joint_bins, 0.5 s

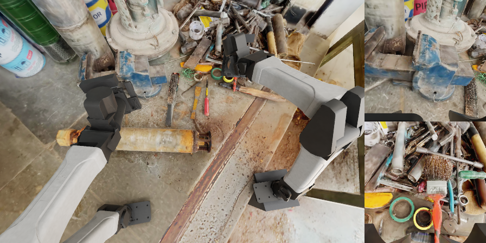R joints 18 118 97 -30 31 22, 505 -215 113, 67 -32 -67, -31 -94 14, 45. L joints -13 79 49 4 -12 -12, 404 238 168, 90 0 -43, 5 -99 10, 74. Camera 98 70 663, 35 -5 -94, -14 -99 0

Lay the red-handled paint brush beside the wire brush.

123 131 131 128 128 128 153 128 128 128 128 128 128 254
